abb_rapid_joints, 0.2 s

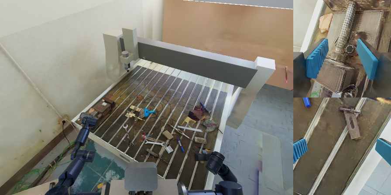R joints 120 -66 61 132 34 -127 -130, 310 -436 144, 29 -1 -96, -3 -100 0, 92. L joints -143 -85 103 -37 6 48 10, 761 553 126, 66 19 -73, -21 -88 -42, 37. Camera -72 -34 1257, 69 1 -72, -1 -100 -3
T_ROB_R: MoveAbsJ [120.2,-66.3,60.8,132.0,34.5,-127.3,-129.8], vmax, fine, tool0;
T_ROB_R: g_MoveTo 91.8;
T_ROB_L: MoveAbsJ [-142.5,-85.5,102.8,-36.8,5.5,48.2,10.5], vmax, fine, tool0;
T_ROB_L: g_MoveTo 37.2;

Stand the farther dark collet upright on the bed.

T_ROB_R: g_MoveTo 91.6;
T_ROB_L: MoveAbsJ [-142.8,-85.5,103.0,-35.6,5.6,47.3,10.2], vmax, fine, tool0;
T_ROB_L: g_MoveTo 34.9;
